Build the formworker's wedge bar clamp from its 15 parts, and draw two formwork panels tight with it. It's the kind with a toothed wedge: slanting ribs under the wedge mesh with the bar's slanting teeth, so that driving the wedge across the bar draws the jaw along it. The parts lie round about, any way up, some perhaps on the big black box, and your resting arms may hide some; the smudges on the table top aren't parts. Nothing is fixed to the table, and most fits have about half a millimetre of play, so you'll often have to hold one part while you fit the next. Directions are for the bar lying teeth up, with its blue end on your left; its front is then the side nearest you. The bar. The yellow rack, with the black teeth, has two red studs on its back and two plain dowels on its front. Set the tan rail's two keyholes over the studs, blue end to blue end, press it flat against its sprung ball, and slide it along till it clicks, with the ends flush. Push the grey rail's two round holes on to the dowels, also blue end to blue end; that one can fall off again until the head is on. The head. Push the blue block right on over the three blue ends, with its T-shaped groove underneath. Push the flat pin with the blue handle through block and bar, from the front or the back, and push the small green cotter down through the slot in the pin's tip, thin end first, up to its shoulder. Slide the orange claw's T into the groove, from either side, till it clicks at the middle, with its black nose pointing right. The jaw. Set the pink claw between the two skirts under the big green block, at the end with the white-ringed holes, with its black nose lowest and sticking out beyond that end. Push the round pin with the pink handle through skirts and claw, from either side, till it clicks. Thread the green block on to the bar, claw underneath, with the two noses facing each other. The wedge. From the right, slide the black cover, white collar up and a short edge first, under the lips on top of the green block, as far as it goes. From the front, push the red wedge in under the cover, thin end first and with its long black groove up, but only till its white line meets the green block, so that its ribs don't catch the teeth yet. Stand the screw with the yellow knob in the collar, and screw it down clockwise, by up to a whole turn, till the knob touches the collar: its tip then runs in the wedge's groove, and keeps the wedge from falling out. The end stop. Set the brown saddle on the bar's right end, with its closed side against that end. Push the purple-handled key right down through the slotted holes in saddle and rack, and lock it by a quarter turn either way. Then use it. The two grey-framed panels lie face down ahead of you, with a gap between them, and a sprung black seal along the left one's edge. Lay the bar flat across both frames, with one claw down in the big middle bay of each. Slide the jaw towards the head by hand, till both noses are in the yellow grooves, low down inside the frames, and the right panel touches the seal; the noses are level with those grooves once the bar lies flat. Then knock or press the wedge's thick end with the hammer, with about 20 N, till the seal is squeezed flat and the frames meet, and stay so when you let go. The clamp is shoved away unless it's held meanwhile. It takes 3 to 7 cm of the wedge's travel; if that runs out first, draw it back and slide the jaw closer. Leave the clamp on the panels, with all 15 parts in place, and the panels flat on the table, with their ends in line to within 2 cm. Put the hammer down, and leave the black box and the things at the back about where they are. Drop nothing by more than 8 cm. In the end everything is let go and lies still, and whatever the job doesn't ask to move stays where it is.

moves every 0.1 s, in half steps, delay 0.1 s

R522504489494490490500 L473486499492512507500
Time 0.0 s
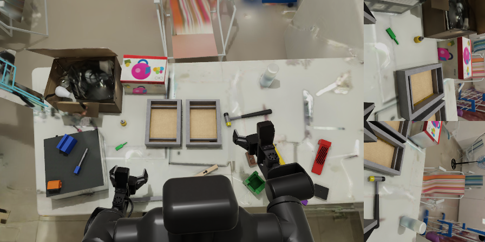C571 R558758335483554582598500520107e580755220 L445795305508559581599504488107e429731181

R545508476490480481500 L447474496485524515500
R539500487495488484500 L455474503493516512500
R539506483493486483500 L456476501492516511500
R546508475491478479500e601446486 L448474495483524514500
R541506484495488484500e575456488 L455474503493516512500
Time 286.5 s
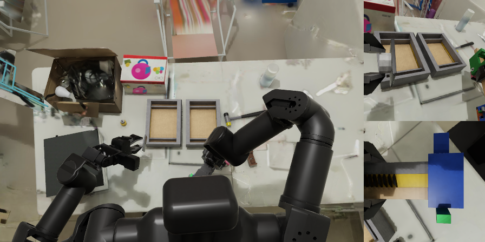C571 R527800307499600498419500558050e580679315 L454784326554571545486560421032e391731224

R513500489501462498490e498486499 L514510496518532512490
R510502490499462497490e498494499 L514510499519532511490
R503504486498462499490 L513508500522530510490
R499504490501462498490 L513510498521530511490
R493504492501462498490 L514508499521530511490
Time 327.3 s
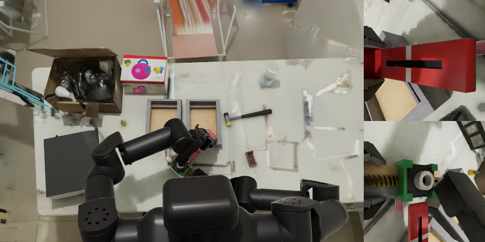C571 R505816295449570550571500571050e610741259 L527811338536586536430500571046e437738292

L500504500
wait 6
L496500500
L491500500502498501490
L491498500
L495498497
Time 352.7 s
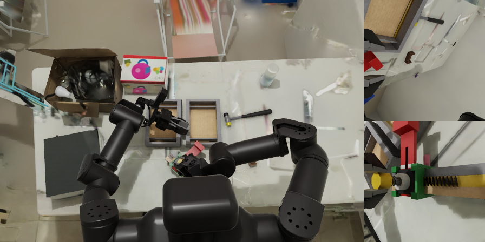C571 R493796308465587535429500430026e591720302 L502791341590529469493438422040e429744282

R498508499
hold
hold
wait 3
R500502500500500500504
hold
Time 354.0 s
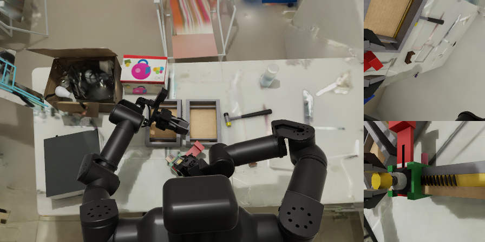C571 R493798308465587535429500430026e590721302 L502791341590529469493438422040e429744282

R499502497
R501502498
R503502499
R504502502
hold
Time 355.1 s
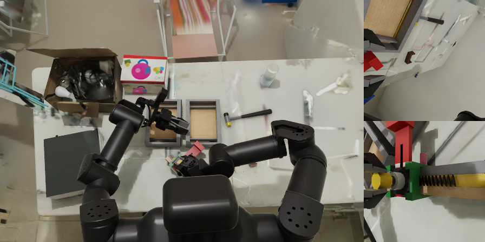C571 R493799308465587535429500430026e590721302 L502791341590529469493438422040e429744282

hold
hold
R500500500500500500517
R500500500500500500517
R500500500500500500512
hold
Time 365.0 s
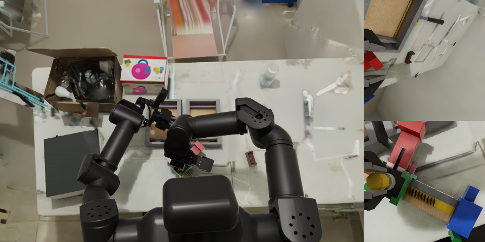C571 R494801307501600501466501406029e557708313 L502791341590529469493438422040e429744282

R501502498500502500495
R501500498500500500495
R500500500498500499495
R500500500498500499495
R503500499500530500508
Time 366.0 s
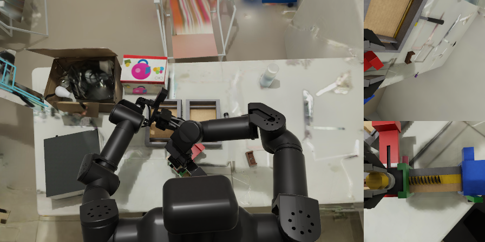C571 R494801307501600501422502438026e568715310 L502791341590529469493438422040e429744282

R501504494499570502500e548560462
R499504490498570504500
R500502491496568503500
R500502491496568503500
R500502491499568502500
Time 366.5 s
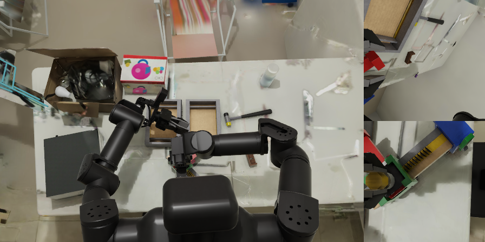C571 R494802307501600501400501492026e577727303 L502791341590529469493438422040e429744282

R499502490499568502500
R499502490496570503500
R498502492496570503500
R498504492499568502500
R498504492499568502500e468520487
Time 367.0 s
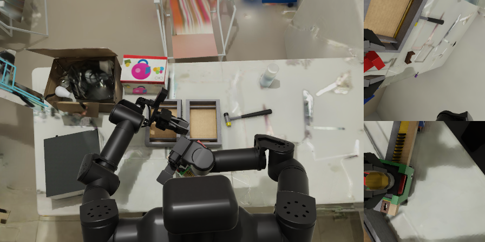C571 R495802308500600500420500560026e576738293 L502791341590529469493438422040e429744282

R498502492499568502500e462510498
R498502492500566500500
R497502494497538501500
R497502494497508501500
hold
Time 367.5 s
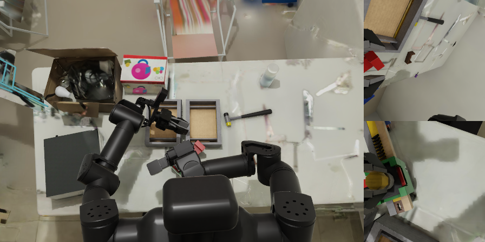C571 R494802307499600500458500591026e569742291 L502791341590529469493438422040e429744282

hold
hold
R499502497500500500516
R499502497500500500516
R500500500500500500512
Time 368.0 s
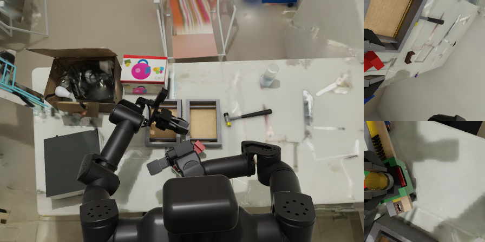C571 R494802307500600500458500591035e569742291 L502791341590529469493438422040e429744282

hold
hold
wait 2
R499500502500470500500
R501498503500440500500
R505496507503432499500
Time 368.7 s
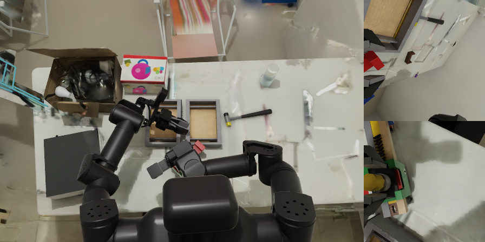C571 R494803306500600499449501586042e570741291 L502791341590529469493438422040e429744282

R504496509503432499500e533452540
R504500509502432501500e524446543
R506498515503432499500
R508500511504462497495
R506500510503492499495
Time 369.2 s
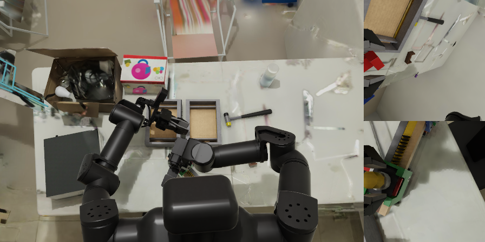C571 R494802306500600499407500536041e578731300 L502791341590529469493438422040e429744282

R504502502500500500495
R501500503500500500495
R499500502500500500495
R499500502500500500495
R499500502500500500495
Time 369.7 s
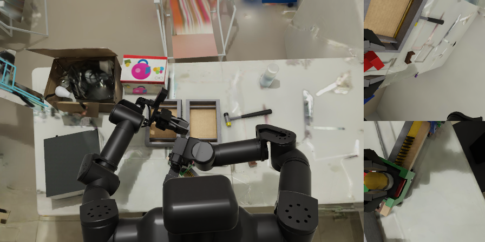C571 R495803307501600500406501535033e578730300 L502791341590529469493438422040e429744282

R499498502500500500495
R499498502502500501495
R499498502502500501495
R500498500500500500495
R500500500500500500495
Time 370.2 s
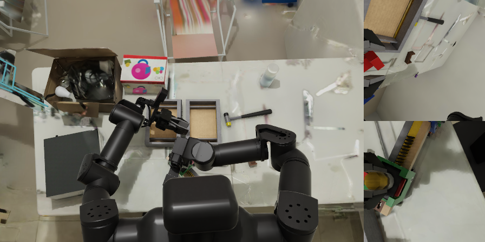C571 R494803307500600500406500535027e578730300 L502791341590529469493438422040e429744282

R500500500500500500495
R500500500500500500495
R500500500500528500508
R500500500500558500500
R498502492499568502500
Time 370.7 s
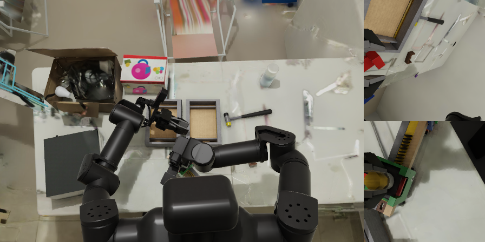C571 R495802308501600500412501548027e577732299 L502791341590529469493438422040e429744282

R498502492498568504500
R498504492498566504500
R497502494499566502500e457518490
R495502493498538499500e470504500
R496502495498506499500
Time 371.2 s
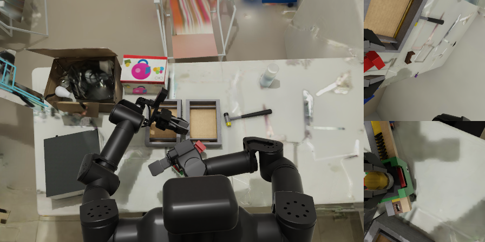C571 R495803308499600500453499588027e570739294 L502791341590529469493438422040e429744282

hold
hold
hold
hold
R500500500500500500516
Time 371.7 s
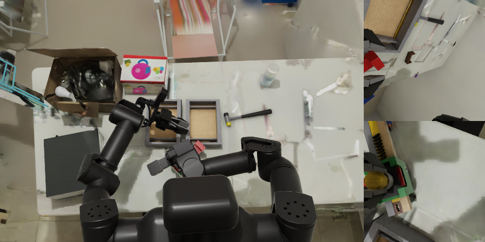C571 R494803307500600500456500590027e569739294 L502791341590529469493438422040e429744282

R500500500500500500516
R500500500500500500511
hold
hold
hold
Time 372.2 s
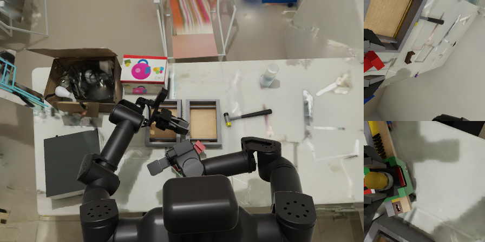C571 R495803307500600500456500590041e570738294 L502791341590529469493438422040e429744282

hold
R500500500500470500500
R500500500500440500500
R505496507503432499500
R504496509503432499500
R504496509503432499500e522450535
R507496513503432499500e517448536
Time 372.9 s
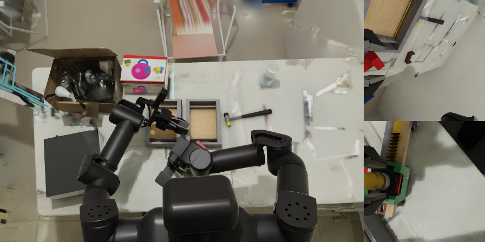C571 R494803306500600499415500553041e576733298 L502791341590529469493438422040e429744282

R507496513503462499495
R507500513503492499495
R503502504501500498495
R503500504501500498495
R501498503500500500495
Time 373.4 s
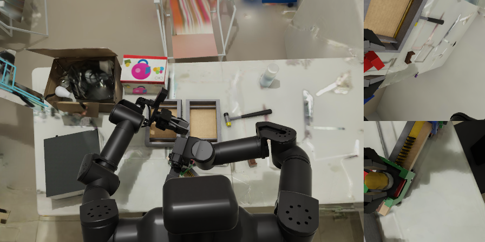C571 R495803307500600500405500532036e578727302 L502791341590529469493438422040e429744282

R499498502500500500495
R499500502500500500495
R501500503502500501495
R501498503502500501495
R501500503501500498495
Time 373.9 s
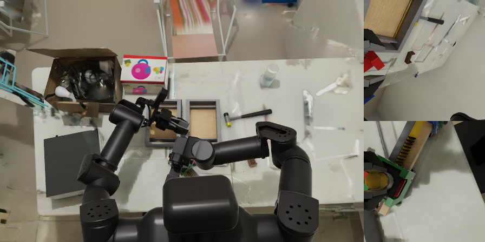C571 R495803307500600500405500532028e578727302 L502791341590529469493438422040e429744282

R501500503501500498495
R499500502500500500495
R500500500500500500495
R502500501500526500508
R502500501500552500500
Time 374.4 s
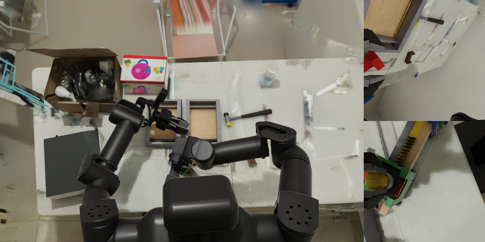C571 R495803307500600499405500532027e578727302 L502791341590529469493438422040e429744282

R498502495500558500500
R497502494500558500500
R497502494499558502500
R498502495499558502500
R498502495497532501500
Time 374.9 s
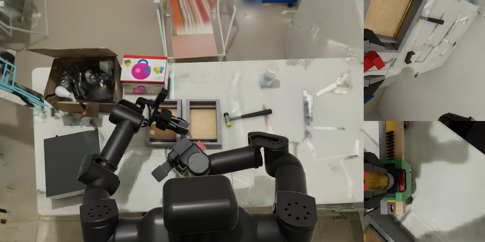C571 R495802308500600501438499578027e574735297 L502791341590529469493438422040e429744282

R497502494497508501500
hold
hold
hold
R501502498500500500516
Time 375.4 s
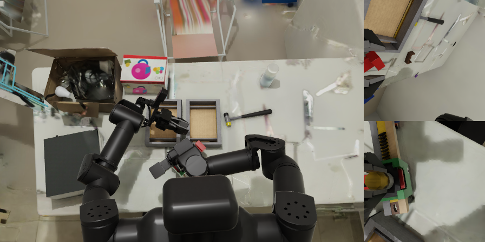C571 R495803307499600500445500584026e572737295 L502791341590529469493438422040e429744282

R500502500500500500516
R500500500500500500511
hold
hold
hold
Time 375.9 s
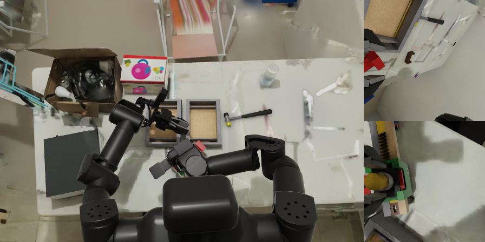C571 R495803307499600500445500584041e572737295 L502791341590529469493438422040e429744282

hold
R499498502500470500500
R499498502500440500500
R504496509503432499500
R504498509503432499500
R506498510503432499500
R507498513503432499500
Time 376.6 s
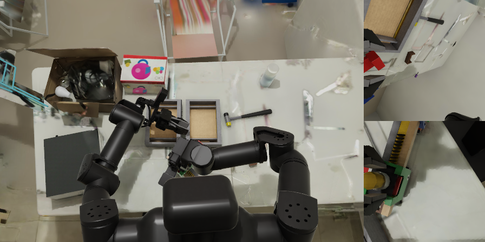C571 R494803306499600499409500542041e577730300 L502791341590529469493438422040e429744282

R507498513503462499495
R507498513504492497495
R503502504501500498495
R501500503500500500495
R499500502500500500495
